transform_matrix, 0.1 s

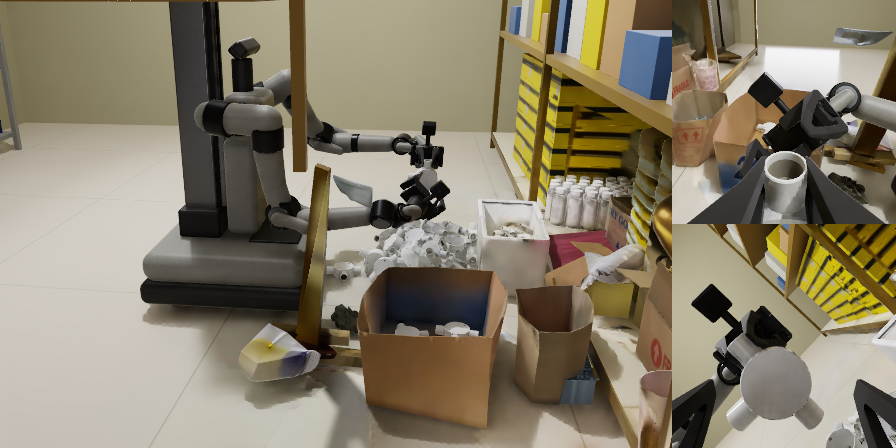R 533 -6 351, 36 88 32, 69 -2 -73, 89. L 526 73 399, 0 -100 -2, -100 0 3, 23. Camera 462 -1811 885, -11 93 -34, 99 11 0
right matrix: 0.635 0.685 0.357 0.533 -0.477 -0.017 0.879 -0.006 0.608 -0.728 0.316 0.351; gripper: 0.089
left matrix: 0.027 -1.000 0.003 0.526 -0.020 -0.004 -1.000 0.073 0.999 0.026 -0.020 0.399; gripper: 0.023

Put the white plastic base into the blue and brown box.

right matrix: 0.634 0.691 0.347 0.535 -0.487 0.008 0.874 -0.002 0.601 -0.723 0.341 0.355; gripper: 0.090
left matrix: 0.020 -1.000 0.013 0.531 0.004 -0.013 -1.000 0.077 1.000 0.020 0.004 0.402; gripper: 0.000
